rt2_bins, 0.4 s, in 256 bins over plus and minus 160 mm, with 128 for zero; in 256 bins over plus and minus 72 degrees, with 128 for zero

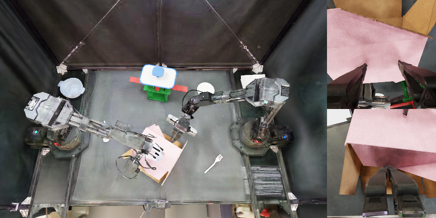R -46 -50 97, -69 49 -54, 49 86 15, 0. L -90 45 152, 15 -10 -98, 56 83 0, 58. Camera -308 4 1033, 42 -2 -91, -2 -100 1

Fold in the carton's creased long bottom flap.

0 154 109 132 128 129 128 255 128 128 128 128 128 128 53
